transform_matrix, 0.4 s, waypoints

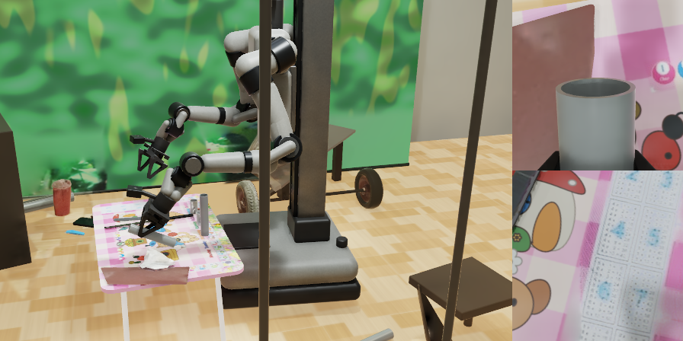R 475 -85 136, 52 23 -82, 41 -91 0, 89. L 466 351 110, 62 4 -79, 3 -100 -3, 27. Base. Camera 336 1914 857, -12 -93 -34, -99 13 0
right matrix: 0.752 0.406 0.519 0.475 0.334 -0.914 0.231 -0.085 0.568 0.000 -0.823 0.136; gripper: 0.089
left matrix: 0.786 0.032 0.617 0.466 0.008 -0.999 0.041 0.351 0.618 -0.027 -0.786 0.110; gripper: 0.027
base: 0.000 0.000 0.000

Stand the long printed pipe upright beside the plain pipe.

right matrix: 0.752 0.406 0.519 0.475 0.334 -0.914 0.232 -0.085 0.569 -0.001 -0.823 0.136
left matrix: 0.418 0.073 0.905 0.426 0.007 -0.997 0.077 0.337 0.908 -0.026 -0.418 0.165; gripper: 0.000
